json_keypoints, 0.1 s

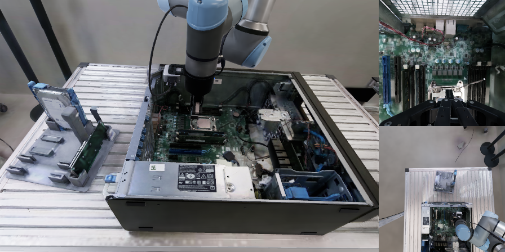R 319 -67 63, -9 0 -100, -100 4 9, 0. Camera 760 -116 476, -69 5 -72, 2 100 6
{"arm": {"points": [329.5, -67.2, 182.5, 328.8, -67.2, 62.1, 308.9, -66.4, 63.9]}}

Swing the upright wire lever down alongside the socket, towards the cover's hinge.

{"arm": {"points": [338.6, -86.4, 194.8, 326.2, -86.0, 75.0, 306.5, -85.3, 78.7]}}
